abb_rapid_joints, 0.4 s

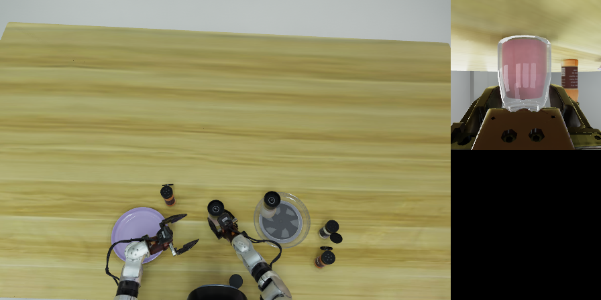R joints -25 -8 45 43 25 -8 5, 342 24 54, 72 57 -39, -62 78 0, 49. L joints 1 33 -6 10 -26 -12 -60, 265 100 165, 50 -86 -11, 87 50 0, 78. Camera 21 -2 1218, 44 0 -90, 5 -100 2
T_ROB_R: MoveAbsJ [-25.0,-8.3,44.8,43.1,25.0,-7.8,4.5], vmax, fine, tool0;
T_ROB_R: g_MoveTo 49.2;
T_ROB_L: MoveAbsJ [1.4,33.2,-6.1,9.5,-26.1,-11.6,-59.5], vmax, fine, tool0;
T_ROB_L: g_MoveTo 78.3;

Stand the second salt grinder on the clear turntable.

T_ROB_R: MoveAbsJ [-18.8,-22.0,43.1,17.3,28.8,5.1,2.9], vmax, fine, tool0;
T_ROB_R: g_MoveTo 6.0;
T_ROB_L: g_MoveTo 78.9;
